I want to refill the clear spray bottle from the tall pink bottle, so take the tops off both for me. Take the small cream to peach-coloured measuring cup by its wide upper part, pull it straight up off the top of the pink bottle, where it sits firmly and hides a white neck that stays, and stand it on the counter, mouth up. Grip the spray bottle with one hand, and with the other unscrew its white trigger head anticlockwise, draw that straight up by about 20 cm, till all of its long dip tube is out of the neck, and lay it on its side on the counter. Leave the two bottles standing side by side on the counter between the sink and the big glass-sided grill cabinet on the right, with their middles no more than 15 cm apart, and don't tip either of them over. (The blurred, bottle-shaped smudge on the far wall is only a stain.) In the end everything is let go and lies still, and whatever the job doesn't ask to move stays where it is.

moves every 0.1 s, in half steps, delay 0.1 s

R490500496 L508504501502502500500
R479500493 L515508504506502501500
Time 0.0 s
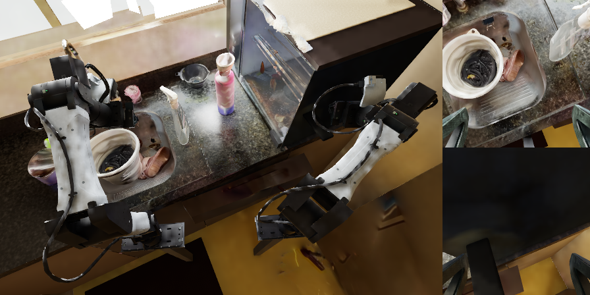C560 R594634366498557582600502501098 L423632357501586551600495505098

R452500482 L537518510514506500500
R427494472 L555518513522510501500
R435490476 L546506513524506502500
R436490472 L547504522530504503500
R436500472497504504500 L550508530532504501500
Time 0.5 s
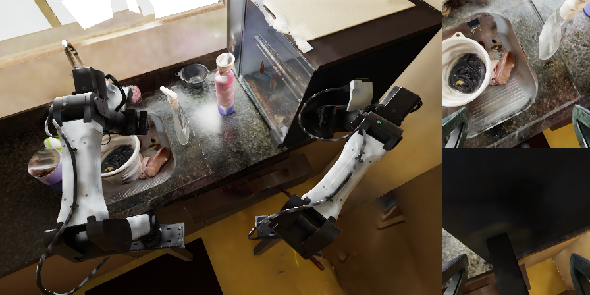C560 R584633362498556583600500502098 L432637357506584554600495498098

R422508468495504505500 L562520530533508499500
R443506473497506506500 L542504529528502500500
R445506473497508506500 L539500532533502499500
R441508475495510505500 L547500536535502499500
R425510472495508505500 L562512534537506498500
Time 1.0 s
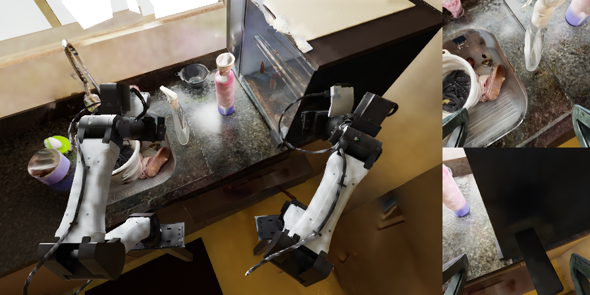C560 R570633358497555583600500504098 L444644359510576564599496489098

R451504476497510504500 L544498529531502497500
R458504483499516504500 L541496535533500495500
R455504491499518504500 L549496538537500496500
R434510498499514504500 L563508534537504496500
R467498501504520503500 L546496529531502495500
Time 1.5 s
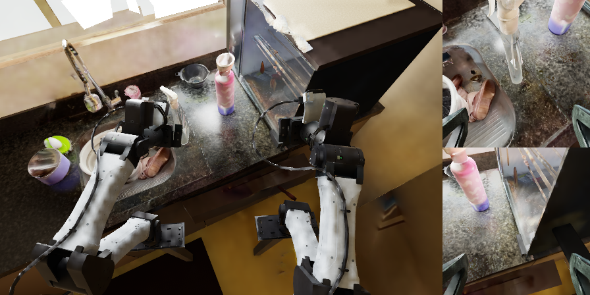C560 R551634354491556582599500511098 L456650361516567572598497481098

R479490515510528502500 L541488535535500493500
R475486529514528502500 L549488538538500492500
R445486538516520502500 L563502536540504490500
R470488536514522504500 L548492532532502491500
R478486547515524504500 L544488541534500489500
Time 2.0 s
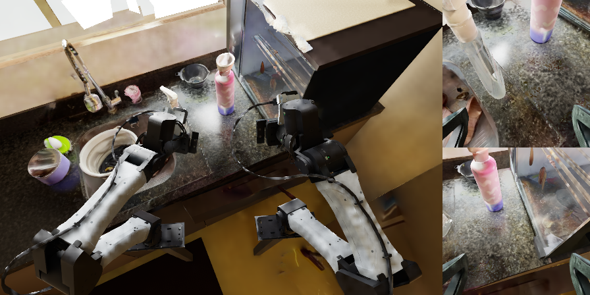C560 R536636356491556582599499512098 L469658362524556579596499472098

R475482555519524505500 L549490550538502488500
R452478563521516505500 L561508550538504488500
R464478551519512505500 L546500540530504490500
R469478558521514505500 L545486550534502487500
R468474564523512508500 L545478560541502484500
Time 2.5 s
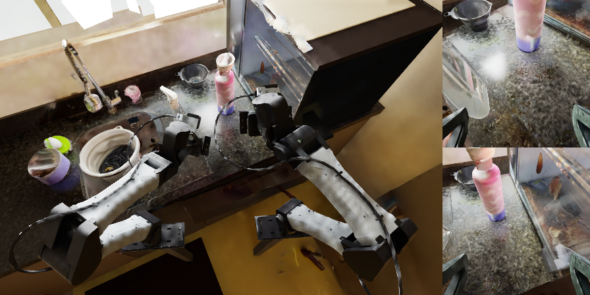C560 R529638365496553584600498506098 L477664367528547584595499468098

R456470574525510508500 L553498563541504486500
R466476560521508507500 L539494547532502489500
R466472562523506508500 L536480554534502487500
R462462565525506508500 L536472564539502484500
R453466578525506506500 L539490575539502486500
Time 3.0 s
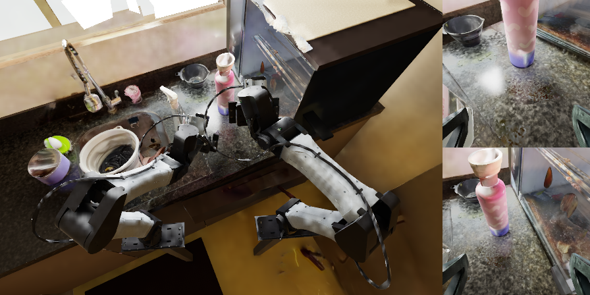C560 R522639376498547588600498503098 L484669375532535588594499466098

R462468561521504505500 L528488555532502489500
R462454563525504508500 L527474559534504487500
R457442566529504509500 L528464567539504484500
R452444575529504509500 L528478577537504485500
R460454563525504506500 L525478563530504487500
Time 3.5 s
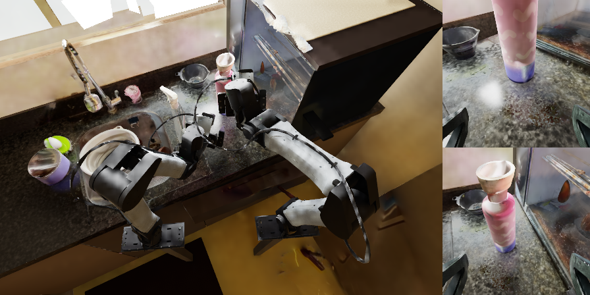C560 R513641389499542591600498502098 L489678386534523591594501465098

R468454552523504506500 L522464552530504487500
R471448544523504508500 L521456546530504487500
R471446544521504507500 L520466544526504488500
R476454539519502507500 L515478537520504491500
R481460533517502505500 L511480530517504493500
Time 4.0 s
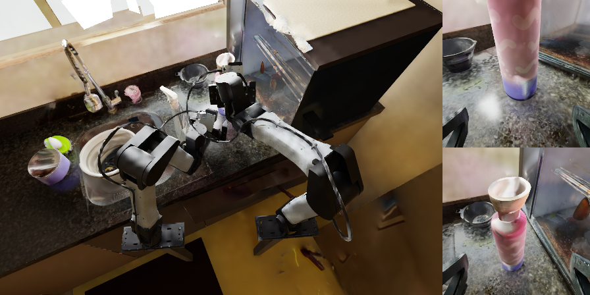C560 R507640396499537593600499502098 L492679393535514593593500464098

R484462528515504504500 L510478526517504495500
R488460522514504504500 L509480520515504494500
R489460521514504504500 L509482518513502496500
R489462521514504504500 L509484518513502496500
R486464522514504504500 L509486522513502496500
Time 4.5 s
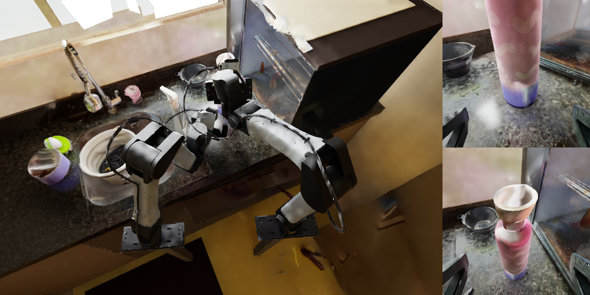C560 R505640400498534594600499502098 L493679396536509593593500464098

R486468522514504504500 L507488519511502496500
R489468517512502504500 L506488515511502496500
R492464513512502504500 L504482511509502495500
R495462509512502504500 L504482511509502497500
R495464509511502506500 L505482509509502497500
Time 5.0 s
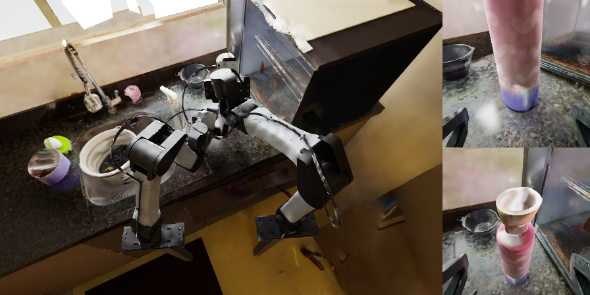C560 R504640402499533594600498502098 L493680397536507593593500464098

R495466509509502505500 L505482509509502497500
R495468509509502505500 L503488507507502497500
R497472508510502504500 L501496504
R497484504506502501500
R500496502
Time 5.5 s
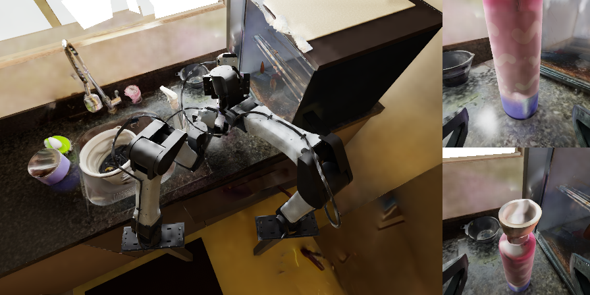C560 R503636403498529596600501502098 L494678398537504593593500463098

hold
hold
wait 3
R501502508 L503504509502500500500
R499504518 L505506517504500499500
R499512544 L514510543510500498500
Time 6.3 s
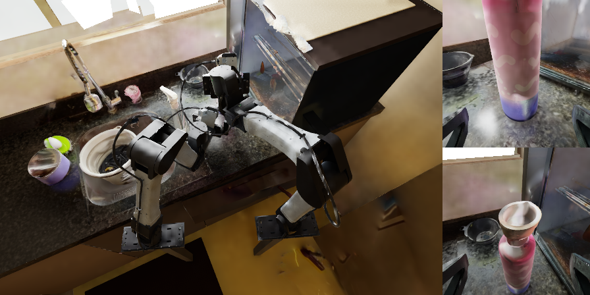C560 R503635403499528596600500501098 L494678399537503593593500463098

R498520564 L519510562515500494500
R502524579 L523506572515500494500
R500524575 L522500566513500496500
R497514558 L517492549509500497500
R493506545501494504500 L514492539
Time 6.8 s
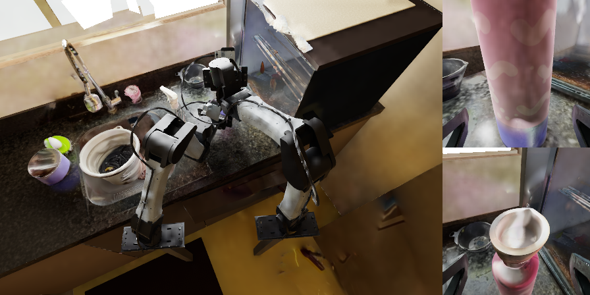C560 R503641417502529596600499499098 L498680413537493593593500463098

R494504538501494504500 L511502532
R496504536501496504500 L511512530
R499510532 L508520526493502503500
R500510526 L507524519491502505500
R501510520 L506524515491500505500
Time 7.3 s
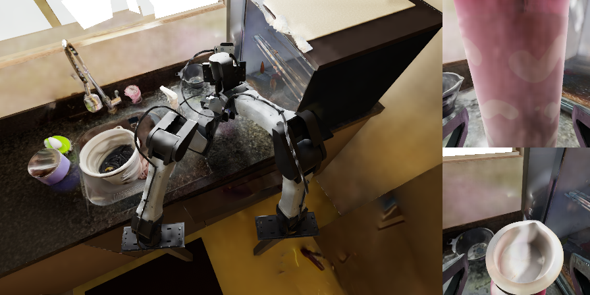C560 R502641423501528596600500499098 L500677418537489592593500463098

R499508520 L506522515491500505500
R501506520 L508520515493500503500
R501508522 L507520517493500503500
R501508518 L504522513493500503500
R502508512 L501522506493500503500
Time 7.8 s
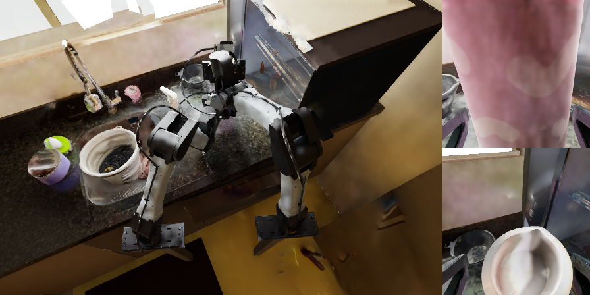C560 R502642426501528596600500499098 L502677422537490592593500463098

R501506508 L500520502493500503500
R501506504 L500518500493500503500
R501506504 L500516500493500503500
R501506504 L500516500493500503500
R501506504 L500514500493500503500
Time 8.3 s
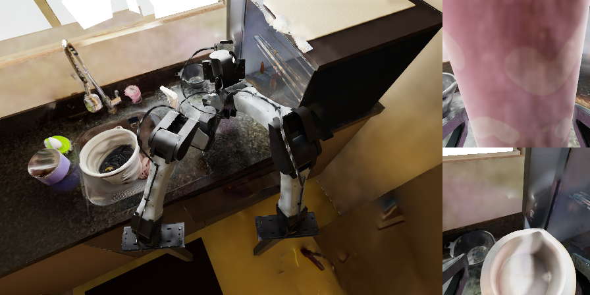C560 R502642427500528596600500500098 L502679422537491593593500463098

R501506504 L500510500
R500506502 L500506500
hold
hold
hold
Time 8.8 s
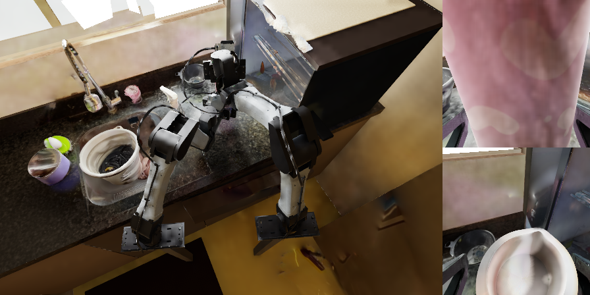C560 R502643428499529596600501501098 L502680422537494593593500463098

L500496500
hold
hold
L500496500
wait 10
R500500498500500500460 L500496500502500500460
R500500498500500500460 L500496500502500500460
R500500500500500500460 L500496500502500500460
R496502497500498500460 L500498500502500500460
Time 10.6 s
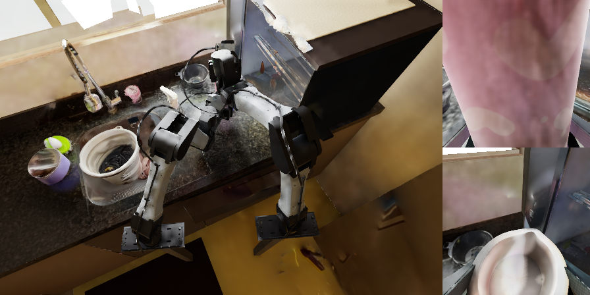C560 R503643428500528596600501500064 L502680422537494593593500463068

R496502497500498500460 L500498500502500500460
R496500497500498500460 L500498500502500500460
R496494497 L500502500
R496488499 L500508500
R498472500 L500506500
R498456500504498501490 L500506500
R498456500 L500506500
R498444500506498501490 L500506500
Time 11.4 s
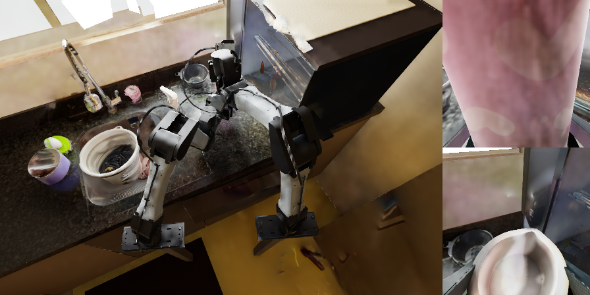C560 R503643428500529596600500500064 L502680422537494593593500463067

R498434500508498501490 L500506500
R498426500510498502490 L500506500
R498424502512498502490 L500506500
R498418502514498502490 L500506500
R497412504516498502490 L500506500
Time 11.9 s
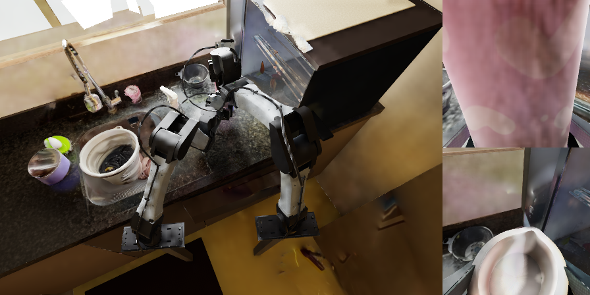C560 R503643427500533595600499500064 L502680422537492593593500463067

R497412504518498503490 L500508500
R497414504520498503490 L500508500
R497414504520498503490 L500510500
R497414504520498503490 L500510500
R497414506520498503490 L500510500
R497414506519498505490 L500510500
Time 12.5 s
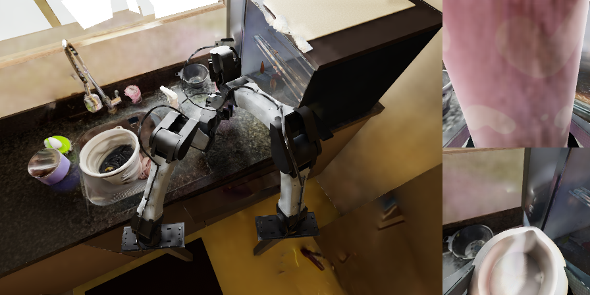C560 R503642427500534594600499500064 L502680422537491593593500463067

R497418506519500505490 L500512500
R497426504519500505490 L500518498493500503490
R499434504519500507490 L501524496491500505490
R503440505517502507490 L499530494489500504490
R503442505517502507490 L501530494489502504490
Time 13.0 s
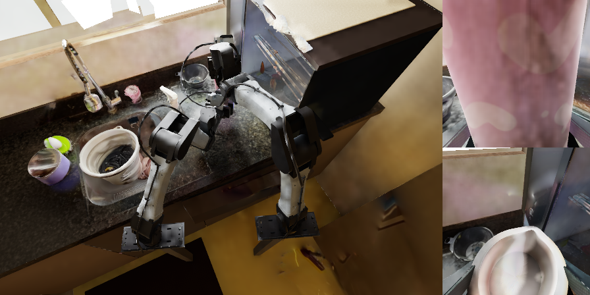C560 R502639427499534594600497502064 L502677423536488592593500463067

R502444502517502507490 L501524494489502504490
R502448502517502507490 L501520494489502504490
R504460501515502506490 L503514492489502504490
R504468499511502508490 L505508493491502503490
R505542493486502500490 L507490497
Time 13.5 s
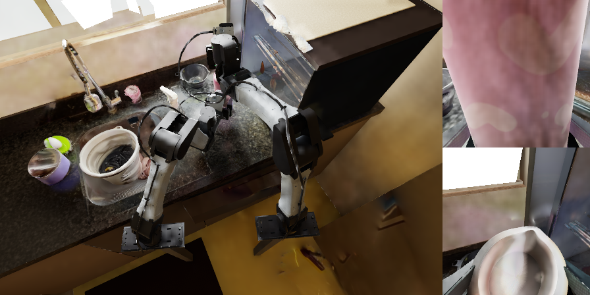C560 R502615427497509600600506502064 L501680423536492593593501464067

R497634504461502488490 L505490497
R489682517448500480490 L505490497
R490678515448500480490 L502490498
R495650507454500481490 L502490498
R499602496466498485490 L502490498
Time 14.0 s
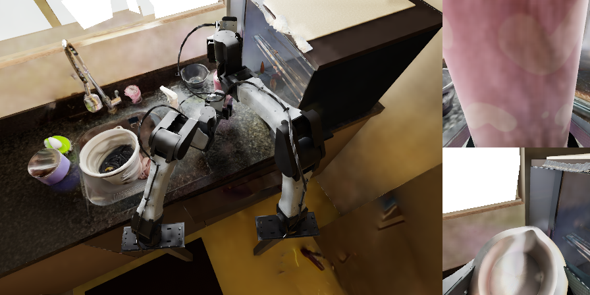C560 R502622428498513599600506501064 L501680423536492593593501464067

R504554490477498490490 L502490498
R504524490487498494490 L500490498
R501514492491498495490 L500490498
R501508492495498495490 L500490498
R501502494 L500492500
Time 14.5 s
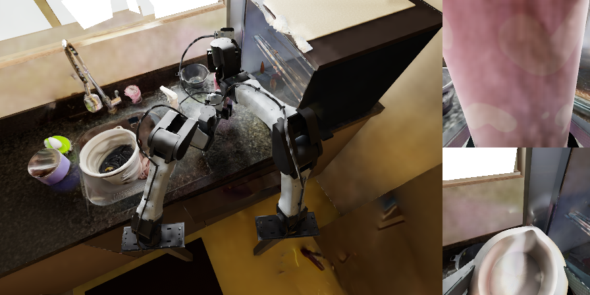C560 R502632428499525597600501501064 L501680422536494593593501464067

R501496496 L500492500
R501492496 L500492500
R500492498 L500492500
R500490498 L500492500
R502490498 L500492500
R500490498 L500492500
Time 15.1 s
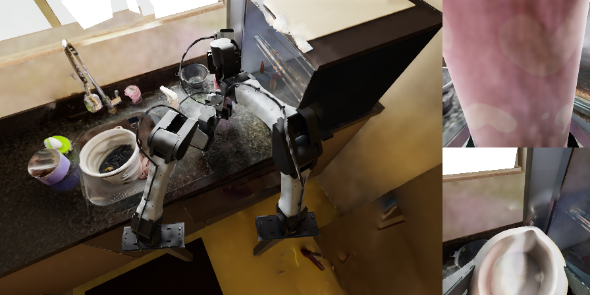C560 R502633428499526597600500501064 L501680422536494593593501464067

R500490498 L500492500
R502490498 L500492500
R502492498 L500492500
R500494498 L500492500
L500492500
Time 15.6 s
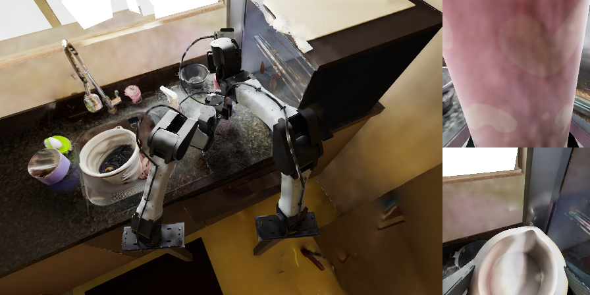C560 R502631428499525597600500501064 L501680422536494593593500464067

L500492500
L502492502
L500492502
L500492502
L500492502
R507498493 L500492502502500498531
R512496486 L500492502502500498531
R530488462 L498492502502500500526
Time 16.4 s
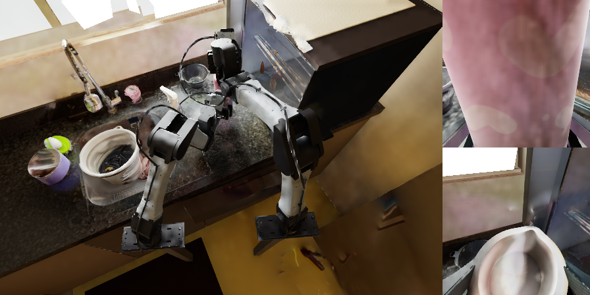C560 R503633427499526596600499501064 L501680422536494593593500464096

R543476446 L498494502
R538472453 L500494502
R542468454 L497492493
R544482450 L494490487
R546500449 L493490483
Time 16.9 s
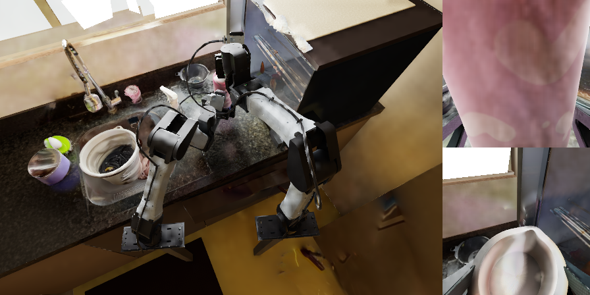C560 R510628415499524597600501501064 L501681422536495593593500464097

R544518450496498499490 L487482466500500500500
R542536452496496499490 L481478451
R535550457494494499490 L480476444500500500500
R522566475494492499490 L479470438500500498500
R507570491498490502490 L479472430500500500500
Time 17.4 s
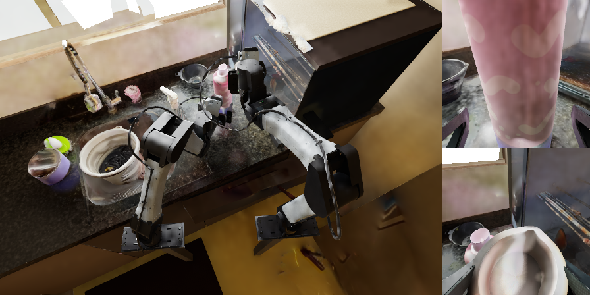C560 R519634405498527596600500502064 L497680414536499593593501464097

R500580500500490502490 L474474421498500500500
R497554504500492502490 L484478447
R495548507502492502490 L482478449500498498500
R494552513504492503490 L479484442498496500500
R496582512500490502490 L470486422494496501500
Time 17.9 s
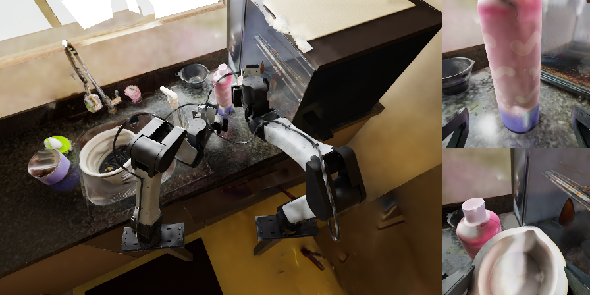C560 R520647403493529595600501507064 L492676399538502592592501462097

R496572512498492500490 L478484448496494499500
R494572511498492500490 L475484450494492501500
R492566511500492502490 L472498445488490502500
R494584511500492502490 L463508425481488505500
R496570510498494500490 L472508449485488504500
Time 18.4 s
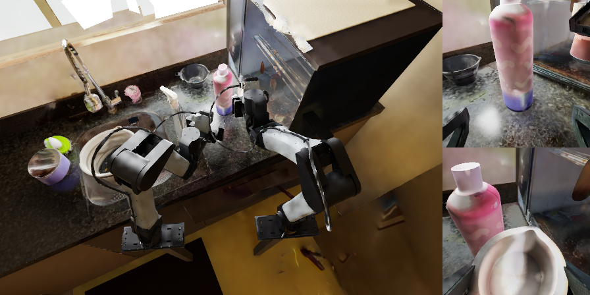C560 R520663402489532594599501512064 L488670385537505593593501463097

R496570510498492500490 L470510449483486505500
R496566512500492502490 L465520442479486507500
R498582510500492502490 L457522423474484508500
R497572508498494500490 L466518448481486505500
R497570506498492500490 L456526459481482507500
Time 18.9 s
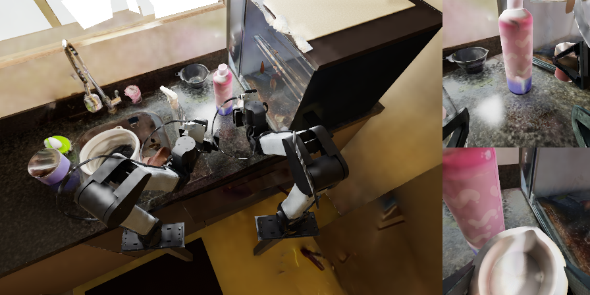C560 R521677402486535593599500514064 L484665374533509594594499467097

R495564509502492502490 L441540462476480510500
R499580508500492502490 L431540451474478510500
R499592504498492500490 L418532469481474507500
R498578502498492500490 L413538488481470507500
R497554506502492500490 L419552500480472509500
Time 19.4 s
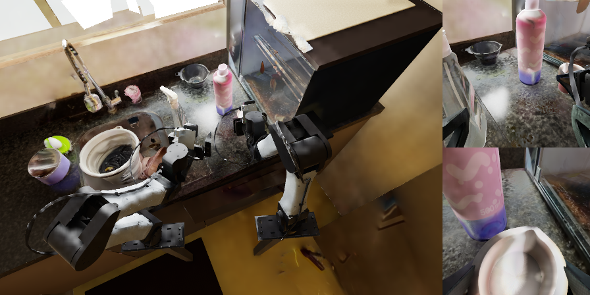C560 R521692402483538591598500518064 L475664366525514596597498475097

R497534508504494503490 L430548505483476507500
R499528506 L443536505487480504500
R499530504 L450526508491484503500
R500532500 L461524506494486501500
R502534500 L469522505494490501500
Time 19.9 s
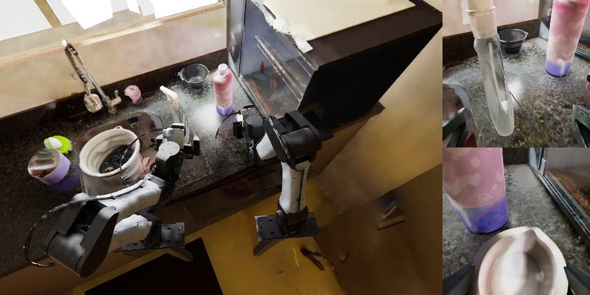C560 R520697403480535591598501521064 L462668369510520597599500490097

R502532498 L475520504494492501500
R502536498 L477518505496492501500
R502538498 L477518505496492501500
R502542498 L479520505496494501500
R502540498 L481518505496494501500
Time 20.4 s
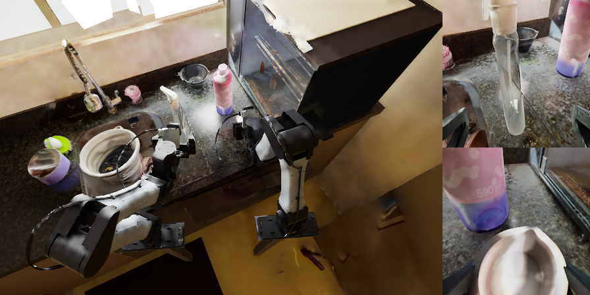C560 R520698403480535592598501521064 L458669369506520598600500494097

R502534498 L487518504
R502528498 L493516503
R502524498 L496516501
R502524498 L496516501
R503528496 L496516501
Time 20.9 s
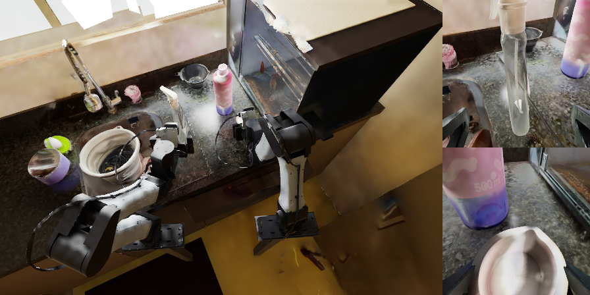C560 R520700403480534592598501521064 L456669370504520598600500496097

R503528496 L496514501
R502524498 L498510500
R502514498
R502502500
hold
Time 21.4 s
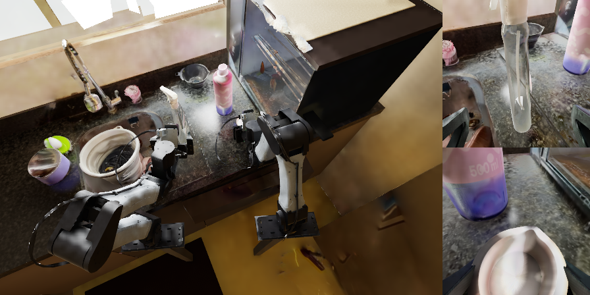C560 R520703403480537591598501521064 L456671370504522597600500496097

hold
hold
hold
R500500502500500500527 L500504502500500500489
R500500502500500500527 L501506506500500500489
R500500502500500500524 L502516514500500500494
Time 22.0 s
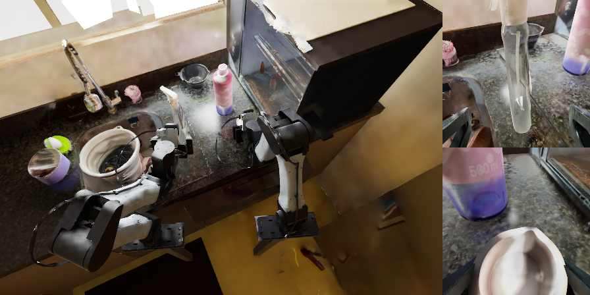C560 R520703403480537591598501521077 L456671370504522597600500496089

L501520520
R500490498 L502524529
R501480496 L505522535507500497500
R504452488 L506516541509500497493
R505424481 L507506546513502496493
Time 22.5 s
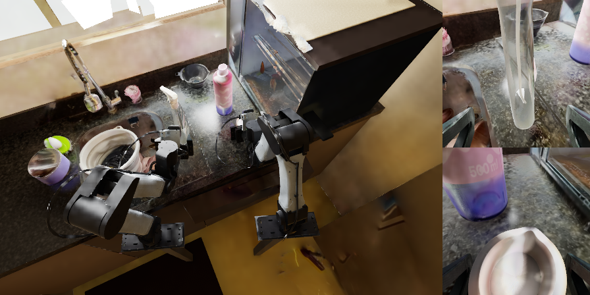C560 R521702402480537591598501521089 L456683374502528596600502497083

R505430483 L508484542515502496500
R501432478500500500477 L508476542517502495500
R499450469492500497477 L508478540517502497500
R496448461490500496487 L506492539512502498500
R482434461494498497500 L506498539510502500500
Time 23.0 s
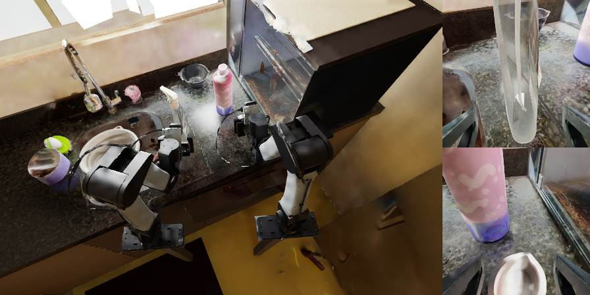C560 R521684400479532592598502522067 L456685380503525597600500497080

R468438457496498497500 L506494539510502500500
R462450456496500497500 L506494541510502498500
R462450460498502498500 L504496539510502500500
R461444464500506500500 L505498535508502499500
R461434468504506503500 L505498533508502499500
